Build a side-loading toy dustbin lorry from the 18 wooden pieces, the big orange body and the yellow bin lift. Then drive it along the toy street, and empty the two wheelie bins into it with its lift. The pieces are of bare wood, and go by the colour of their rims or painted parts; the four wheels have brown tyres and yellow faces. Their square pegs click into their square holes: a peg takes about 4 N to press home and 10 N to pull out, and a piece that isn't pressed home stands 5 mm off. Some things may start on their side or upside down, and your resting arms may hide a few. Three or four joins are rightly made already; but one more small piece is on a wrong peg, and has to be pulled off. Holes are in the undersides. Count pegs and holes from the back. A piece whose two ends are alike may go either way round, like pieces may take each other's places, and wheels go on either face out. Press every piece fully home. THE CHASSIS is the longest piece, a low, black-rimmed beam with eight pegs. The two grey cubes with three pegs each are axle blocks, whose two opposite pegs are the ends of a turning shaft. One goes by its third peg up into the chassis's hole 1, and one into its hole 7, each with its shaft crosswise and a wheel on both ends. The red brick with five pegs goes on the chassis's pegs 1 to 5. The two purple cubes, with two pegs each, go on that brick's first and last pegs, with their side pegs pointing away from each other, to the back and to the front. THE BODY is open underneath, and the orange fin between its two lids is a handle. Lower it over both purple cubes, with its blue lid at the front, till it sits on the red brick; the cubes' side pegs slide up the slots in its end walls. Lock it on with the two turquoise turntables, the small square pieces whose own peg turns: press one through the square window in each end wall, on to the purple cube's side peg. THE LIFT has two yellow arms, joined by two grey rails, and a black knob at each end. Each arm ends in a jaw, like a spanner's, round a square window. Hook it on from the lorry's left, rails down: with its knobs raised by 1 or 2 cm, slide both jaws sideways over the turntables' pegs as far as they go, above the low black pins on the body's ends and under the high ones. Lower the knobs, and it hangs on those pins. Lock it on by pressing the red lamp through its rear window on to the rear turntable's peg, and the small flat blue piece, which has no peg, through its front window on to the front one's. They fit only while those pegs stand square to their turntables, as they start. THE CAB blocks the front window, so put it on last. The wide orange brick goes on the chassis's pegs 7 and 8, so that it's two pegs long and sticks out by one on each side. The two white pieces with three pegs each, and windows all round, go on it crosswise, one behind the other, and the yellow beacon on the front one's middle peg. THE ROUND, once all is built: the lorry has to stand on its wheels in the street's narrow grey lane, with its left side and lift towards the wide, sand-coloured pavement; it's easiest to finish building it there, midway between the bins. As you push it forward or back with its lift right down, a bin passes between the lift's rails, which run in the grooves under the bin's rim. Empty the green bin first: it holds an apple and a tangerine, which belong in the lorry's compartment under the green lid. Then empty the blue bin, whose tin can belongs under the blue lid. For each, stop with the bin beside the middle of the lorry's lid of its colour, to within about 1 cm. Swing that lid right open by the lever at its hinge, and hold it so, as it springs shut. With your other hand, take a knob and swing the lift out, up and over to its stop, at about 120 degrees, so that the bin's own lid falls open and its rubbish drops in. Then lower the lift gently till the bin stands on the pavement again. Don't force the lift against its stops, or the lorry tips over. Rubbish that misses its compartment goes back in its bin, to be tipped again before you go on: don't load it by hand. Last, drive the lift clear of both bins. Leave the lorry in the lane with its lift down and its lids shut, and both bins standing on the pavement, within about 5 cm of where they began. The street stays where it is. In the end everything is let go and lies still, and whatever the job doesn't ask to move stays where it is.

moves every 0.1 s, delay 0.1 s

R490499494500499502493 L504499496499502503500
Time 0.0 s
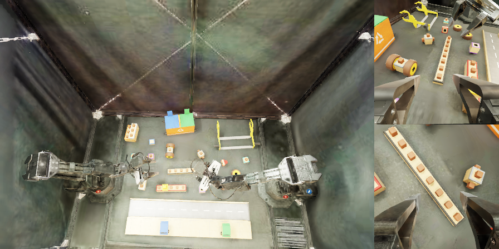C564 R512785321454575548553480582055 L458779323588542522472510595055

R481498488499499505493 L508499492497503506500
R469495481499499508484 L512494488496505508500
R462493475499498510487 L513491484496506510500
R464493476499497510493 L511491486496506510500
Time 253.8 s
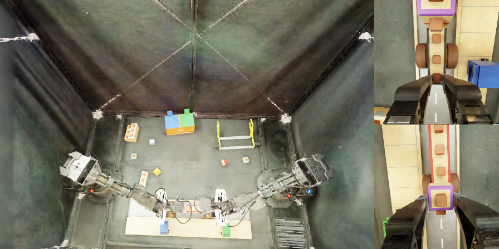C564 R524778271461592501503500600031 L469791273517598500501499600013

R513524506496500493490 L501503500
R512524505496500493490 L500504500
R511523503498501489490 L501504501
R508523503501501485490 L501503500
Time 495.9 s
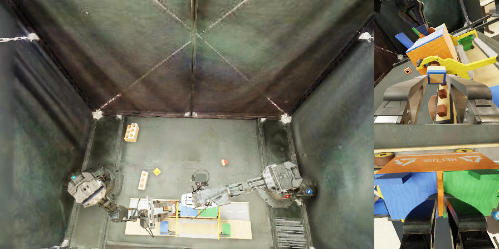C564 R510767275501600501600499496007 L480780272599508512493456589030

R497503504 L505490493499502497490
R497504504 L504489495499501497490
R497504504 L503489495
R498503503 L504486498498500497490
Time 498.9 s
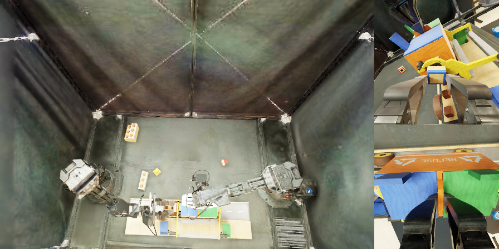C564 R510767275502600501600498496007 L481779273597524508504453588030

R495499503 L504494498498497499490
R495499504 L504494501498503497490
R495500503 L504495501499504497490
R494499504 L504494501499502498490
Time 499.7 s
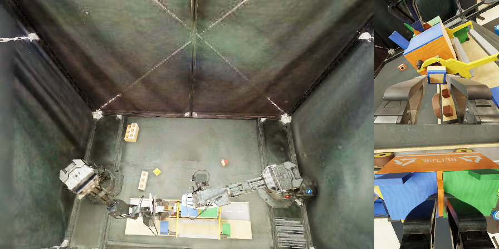C564 R510767275502600501600498496007 L481779272597524508504454589030

R495500503 L503494501
R494499503 L504494500
R495495501500501503494 L501498499500500500490
R496491497499500503494 L499502499
R496492497499500503514 L496497500
R496492499499501503514 L493494500499501498490
R496492499499501503510 L493496500
R497493499 L497495498
R498494500 L498498499
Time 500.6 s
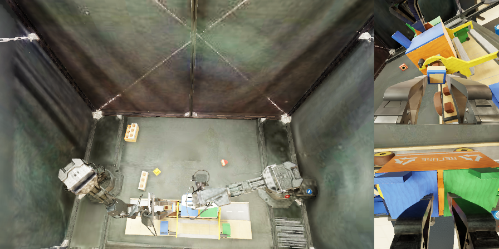C564 R510767274501600500600499496019 L480779273597523508504454588030

R497493500 L500497499
R498482500500500502500 L500497499
R497471500500499502500 L500496498
R492475503500493502500 L500497498
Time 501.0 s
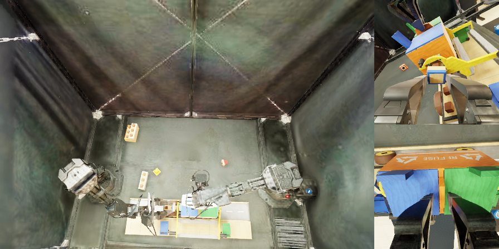C564 R510763274501600500600499496019 L480779273597523507504453588030

R487484504500487502500 L500496498
R484492503500483502494 L500497498
R482498505501482501494 L500497499
R481499505501481501493 L500497499
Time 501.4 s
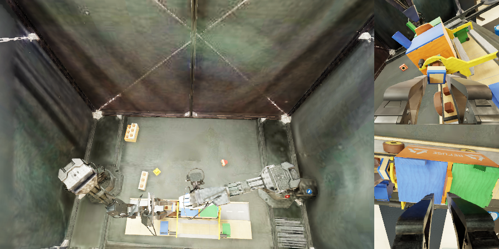C564 R506759274500600500599500517014 L480779273597523507504454589030

R481498505500481501500 L500498499
R481498505500481501500 L500497499
R482498505500482502500 L500498499
R482498505500482502500 L500498499
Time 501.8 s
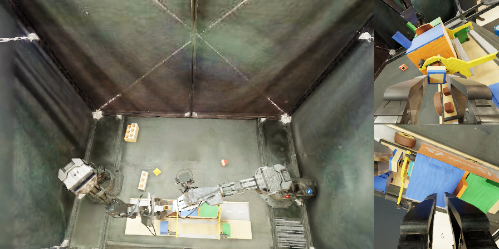C564 R500760275500600500591500542010 L480778273597523507504454589030

R481497504500481502500
R482497504500482501495
R483497504500483502495
R488504504500488501494 L500498498
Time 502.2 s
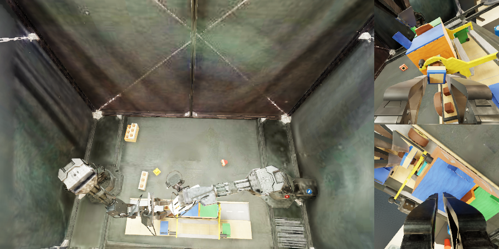C564 R495760275499600500578500563002 L480778273597523507504454589030

R493511503500493501500 L500498499
R495512504
R497511503
R498511503
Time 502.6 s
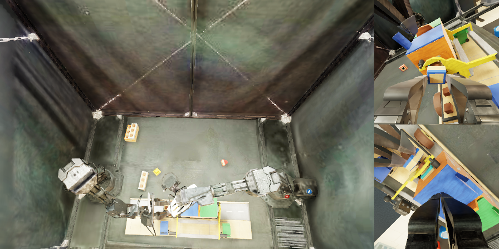C564 R494763275499600500574501567000 L480778273597522507504454589030

R498506503
R500507503
R499506504500500500500
R500507504501500499500
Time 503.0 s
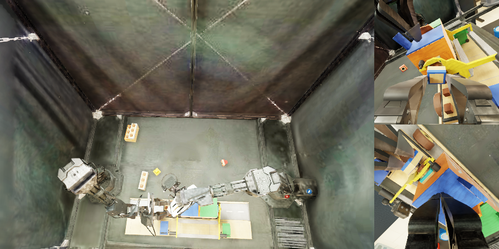C564 R494766275499600500574500568000 L480778273597522507504454589030

R500507504
R500509504501501498500
R500507503
R499506503
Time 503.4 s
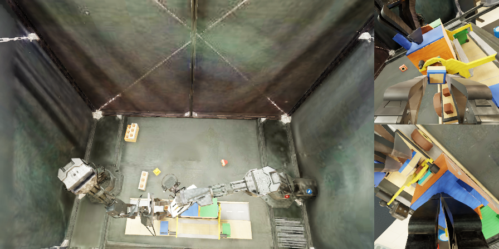C564 R494767276500600501574499568000 L480778273597522507504454589030

R498505503
R499506502
R499505503
R499504503
R499506502
R499505503
R498505503
R499505503
R499504503
R499505503
R499504502
R499505503
R499505502
R499504502
R499505503
R499505503 L501502502496500500490
R499505502 L502503504493500499490
R499505502 L501505505488500499490
R499505504 L501505506484500498490
R499506503 L501506506482500498490
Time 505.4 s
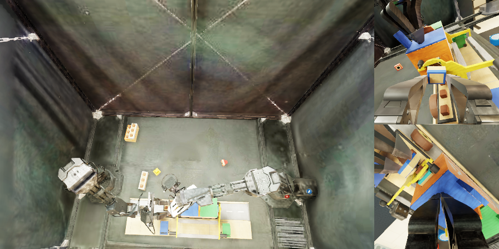C564 R494767276500600501574499568000 L480778272598520502504470595030

R499505502 L501507505483501497490
R499506503 L500507505487501498490
R499505503 L499507505491501499490
R499504502 L500506504496500500490
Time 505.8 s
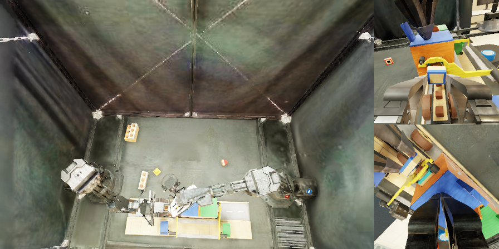C564 R494767276500600501574499568000 L480779273599517497505490599030

R499505502 L500506505
R499505503 L500504505
R499505502 L499505505
R499505503 L499505505
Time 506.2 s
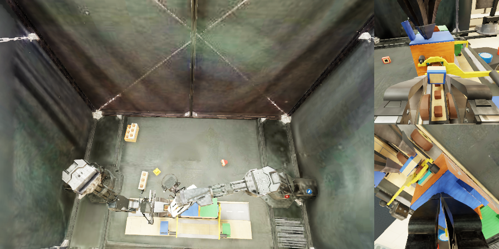C564 R494767276500600501574499568000 L480779273599516496505491599030

R499505502 L500504504
R499505502 L500504505
R499505502 L500504504
R498505503 L500505506
R499505504 L500504504
R499505502 L500504504
R499505503 L500504505
R499505503 L500504504
R499505502 L500504505
R499506502 L500504504
R499505504 L500504504
R498505503 L500505505
R499505502 L500504505
R499505503 L500504504
R499505503 L499505504
R498505503 L500504504
R500506503 L500504504
R500505503 L500504504
R499505502 L500504505
R499505503 L500504505
R500505502 L502503505
R499505503 L504502504502500500490
R499504503 L504502504
R499505502 L504502504
R499503503 L504502503
R499505503 L504501503
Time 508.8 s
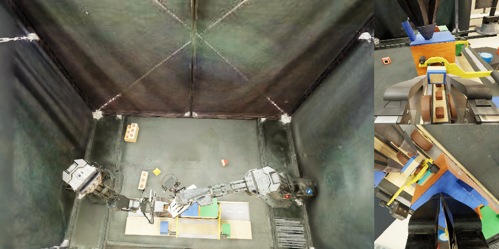C564 R494767276500600501574499568000 L481779273599516496506490599030

R499505502 L505502503
R499505503 L505502502
R499506503 L506502502
R499505503 L505502502
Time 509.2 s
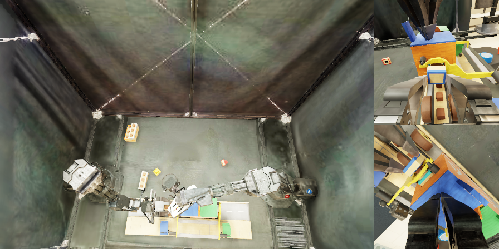C564 R494767276500600501574499568000 L481779273599516496506490599030

R500505502 L504501502
R499506504 L504502503
R499505502 L504502503
R499505502 L503502503
R499505503 L503502504
R499505502 L503501503
R499504502 L503501503
R499505503 L503502503
R499504502 L503501503
R499505502 L503501503
R499506503 L503502503
R499505502 L503501503
R499504503 L503502503
R499505503 L503501503
R499506502 L503502503
R499505503 L503502503
R499505503 L503501503
R499505502 L503502503
R499504503 L503501504
R500506502 L503502503
R500505502 L503501503
R499505502 L503501502
R499505503 L503502503
R500505502 L503501503
R499506503 L503502503
R499504503 L503500503499498502490
R499506503 L504498504496498503490
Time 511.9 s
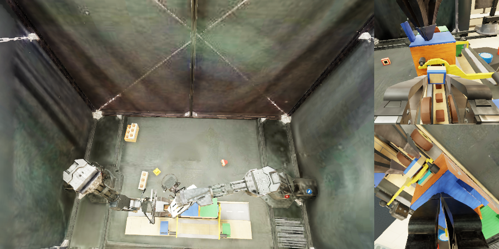C564 R494767276500600501574499568000 L482779273599516496506491599030

R498506504 L504498504495498504490
R498505504 L504498503494498505490
R498506503 L504498504493498504490
R498506504 L504499504493498503490
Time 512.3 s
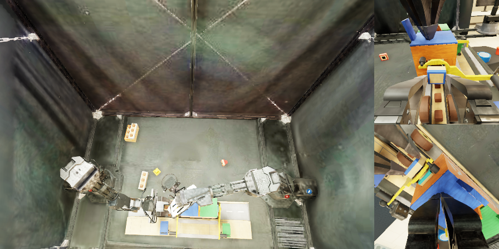C564 R494767276500600501574499568000 L482778273598522495505498600030

R498506504 L505500505497498501490
R497507505 L506501505500498501490
R496506506 L507498503502498501490
R496508507501501500500 L508496503502497501490
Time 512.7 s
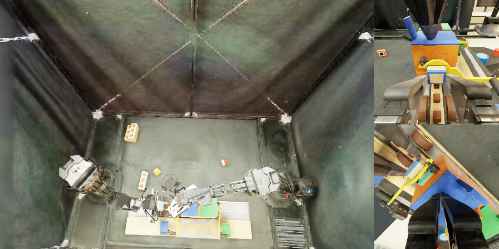C564 R494767276500600501574499568000 L483778273597523495505500600030

R494508508 L507497505500499501490
R494509508 L506499507497501500490
R494510508501502501500 L507497505498500498490
R494510510 L507499504501498496490
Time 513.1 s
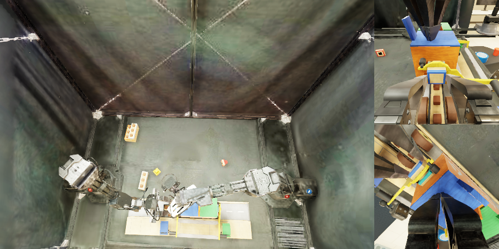C564 R494767276500600501574500568000 L484778273597524493506502600030

R494510509 L507496504502497497490
R497509509 L507495506501497498490
R498510509 L507494506500497499490
R497510509 L507494506
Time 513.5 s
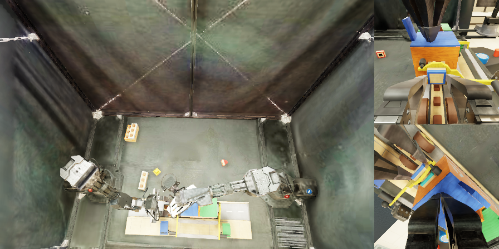C564 R493767276498600501574501568000 L484778273597522495505501600030

R498510508 L506494505
R497511509 L506494506
R497510509 L506494505
R497510509 L506495506
R497510509 L506496505
R498510509 L506494505
R498509509 L507495506
R497509509 L506495506
R497498503500501501500 L502499504501498500490
R497487498499500504500 L499503501501499501490
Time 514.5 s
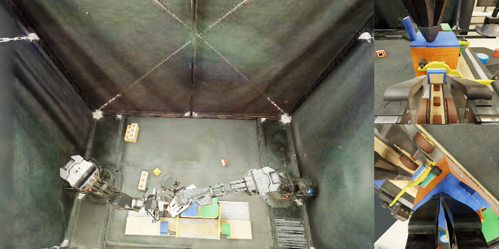C564 R493767276498600501574501568000 L484778273597523495505501600030

R496479499499500503500 L499502500
R496470499
R497461501 L500502502
R498459502 L501502502
